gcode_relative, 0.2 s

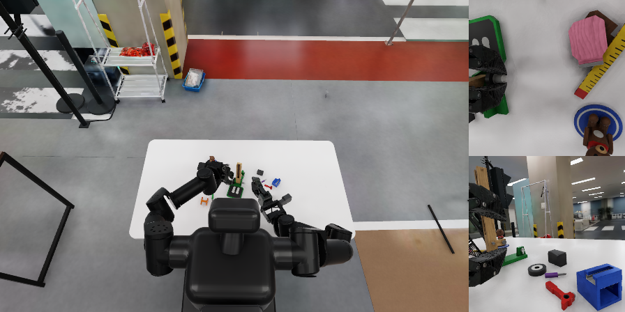R 489 -103 81, 87 46 -16, -17 -1 -98, 47. L 519 12 24, 19 -33 -92, 92 -26 28, 14. Camera -189 -4 1384, 54 0 -84, 1 -100 1

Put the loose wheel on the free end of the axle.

T1 G91 G1 X1.2 Y-5.1 Z-2.6 A4.9 B4.5 C-4.0 S47.8
T2 G91 G1 X0.0 Y0.0 Z0.0 A0.0 B0.0 C0.0 S0.0
